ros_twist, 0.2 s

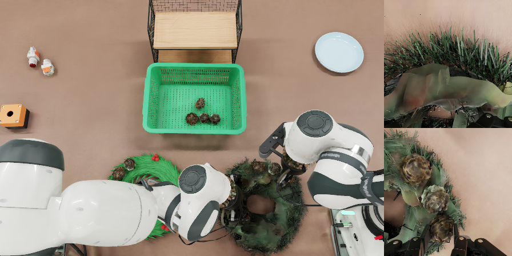R 117 -280 97, -10 -11 -99, 70 -71 1, 37. L 47 -144 37, -2 -44 -90, 100 -4 0, 89. Camera -83 5 1051, 36 1 -93, -1 -100 -2

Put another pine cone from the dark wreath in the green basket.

right_twist: {linear: {x: -0.005, y: -0.002, z: 0.039}, angular: {x: 0.00, y: 0.00, z: 0.00}}
right_gripper: {position: 0.000}
left_twist: {linear: {x: 0.000, y: 0.000, z: 0.000}, angular: {x: 0.00, y: 0.00, z: 0.00}}
left_gripper: {position: 0.089}
